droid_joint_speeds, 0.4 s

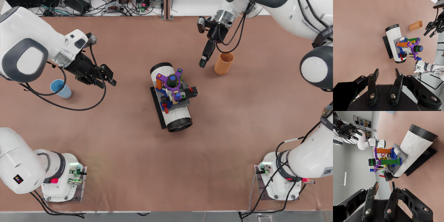R joints 12 32 12 -87 41 77 -42, 415 -146 287, -78 43 -46, 40 -23 -89, 44. L joints -46 -40 10 -150 -21 123 -24, 277 239 365, -5 -45 -89, -4 -89 45, 54. Camera -87 14 1038, 35 0 -94, -1 -100 0

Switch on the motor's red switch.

[0.00, 0.00, 0.00, 0.00, 0.00, 0.00, 0.00, 0.48, 0.04, -0.12, 0.05, -0.11, -0.05, 0.04, 0.01, 0.37]
